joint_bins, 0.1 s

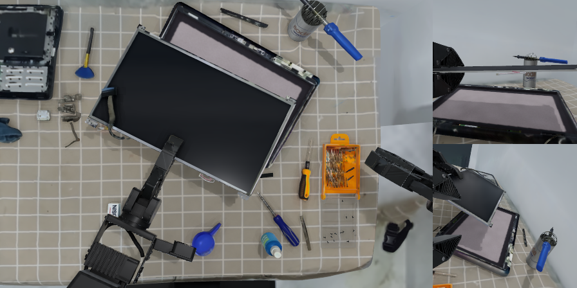R joints 50 -43 -48 -118 -91 63 27, 279 -323 219, 51 72 -47, 10 -59 -80, 51. L joints 41 20 -24 -122 -90 5 5, 303 42 149, 88 -43 -22, -22 5 -98, 7. Camera 296 4 870, 1 -6 -100, 0 -100 6

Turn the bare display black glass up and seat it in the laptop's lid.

128 128 128 128 128 128 128 118 123 130 124 132 127 131 127 0
